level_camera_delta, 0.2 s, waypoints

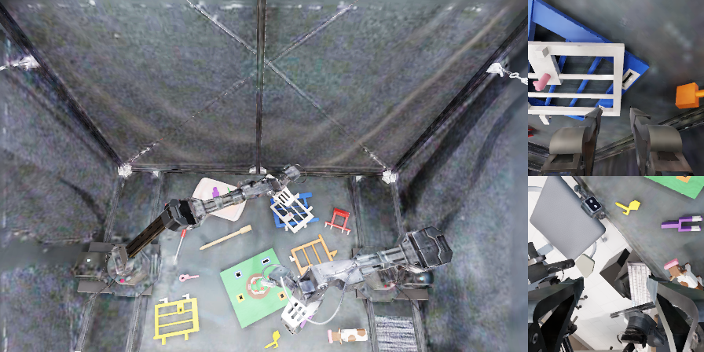R 124 943 14, -11 91 -39, 67 36 65, 63. L 119 1204 503, 35 90 24, -66 6 75, 32. Camera 1249, 3 90 44, 100 -3 0

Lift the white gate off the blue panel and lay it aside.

R500500500500501499501 L509492508503501497499
